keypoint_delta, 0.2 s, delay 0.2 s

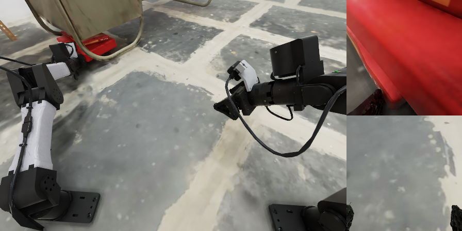R 157 335 313, -55 67 51, 69 2 72, 94. L -553 450 754, -22 36 91, 97 0 23, 35. Camera 462, -2 80 60, 100 3 0

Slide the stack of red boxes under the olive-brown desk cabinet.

R500500500497500496503500503 L489496451507494503494495500
